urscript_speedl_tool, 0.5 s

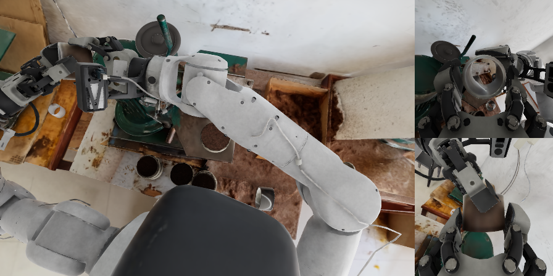R -245 385 240, -98 1 20, 15 -60 79, 70. L -254 377 241, 76 7 64, 54 -62 -57, 68. Camera 988, 0 97 24, 100 0 0

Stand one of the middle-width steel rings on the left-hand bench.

speedl(in_tool([0.001, 0.001, 0.000, 0.00, 0.00, 0.02]), a=5) # right
rq_move(22) # right
speedl(in_tool([-0.001, 0.001, 0.000, -0.01, -0.01, 0.00]), a=5) # left
rq_move(147) # left
